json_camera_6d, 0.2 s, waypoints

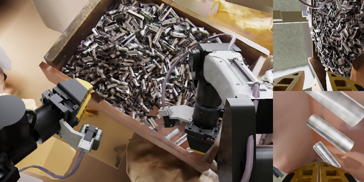R 150 137 703, -3 84 54, 43 -48 77, 0. L -102 3 595, 63 -52 58, -23 59 78, 27. Camera 702, 0 -37 -93
{"right": {"position": [0.150, 0.137, 0.703], "rotation": [-0.903, -0.256, 0.344, 0.428, -0.477, 0.768], "gripper": 0.000}, "left": {"position": [-0.102, 0.003, 0.595], "rotation": [0.744, 0.620, -0.248, -0.232, 0.588, 0.775], "gripper": 0.027}}

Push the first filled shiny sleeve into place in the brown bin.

{"right": {"position": [0.156, 0.143, 0.698], "rotation": [-0.904, -0.217, 0.368, 0.428, -0.459, 0.778], "gripper": 0.000}, "left": {"position": [-0.102, 0.003, 0.595], "rotation": [0.744, 0.621, -0.247, -0.232, 0.587, 0.776], "gripper": 0.027}}
